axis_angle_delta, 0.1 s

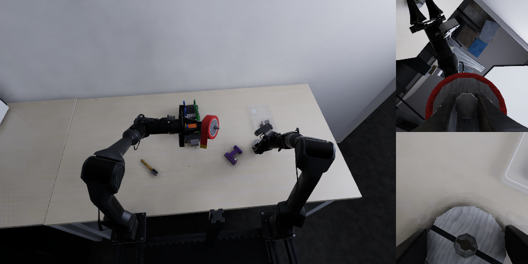R 379 -296 15, 41 28 -87, 57 -82 0, 71. L 326 11 273, 15 -97 -21, 69 -5 72, 19. Camera -173 20 1005, 54 0 -84, -2 -100 -1

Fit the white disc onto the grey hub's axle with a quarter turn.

right position: 0.0 0.0 0.0; gripper: 3.1
left position: 0.0 0.0 0.0; gripper: 0.0
